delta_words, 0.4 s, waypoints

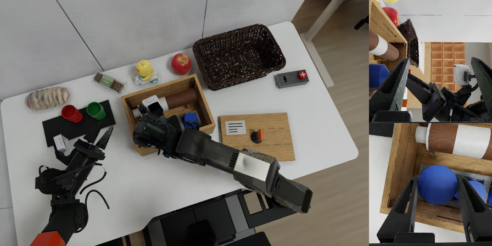R -93 709 203, -40 76 52, 86 11 50, 40. L -215 642 174, 46 1 89, 0 -100 1, 67. Camera 855, 0 96 27, 100 0 0

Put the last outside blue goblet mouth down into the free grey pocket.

R left 7 down 24 near 2 tipaway 1 tipright 5 close 40 L right 0 open 1
